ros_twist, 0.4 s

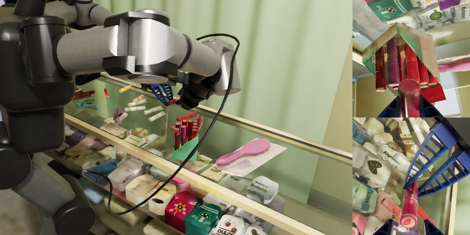R 387 -181 175, 3 80 -60, 63 45 63, 27. L 389 -106 133, 10 -69 -72, 99 6 9, 15. Camera -156 -1016 648, 47 74 -48, 84 -54 -1

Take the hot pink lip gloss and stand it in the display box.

right_twist: {linear: {x: 0.003, y: 0.052, z: 0.035}, angular: {x: 0.12, y: 0.00, z: 0.00}}
right_gripper: {position: 0.028}
left_twist: {linear: {x: -0.001, y: -0.005, z: 0.070}, angular: {x: -0.07, y: -0.01, z: -0.06}}
left_gripper: {position: 0.000}
